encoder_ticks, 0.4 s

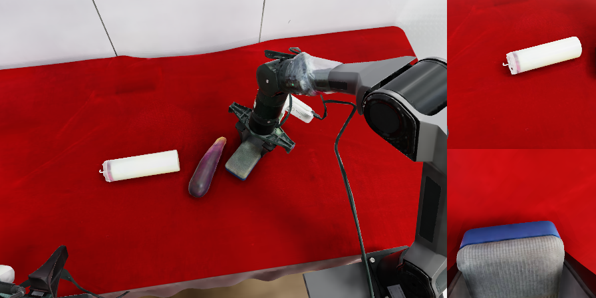R joints 25 123 -75 10 49 68, 319 -108 21, -12 13 -98, -74 -67 0, 49. L joints -12 1 -28 -4 67 2, 100 276 251, 77 -25 -58, -27 -96 5, 100. Camera -4 15 715, 42 -6 -90, -15 -99 0
2331,3443,1194,2163,2604,2826,49,1911,2060,1735,2005,2807,2074,100

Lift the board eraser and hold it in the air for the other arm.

2329,3440,1194,2158,2614,2829,30,1901,2100,1717,2010,2797,2078,100
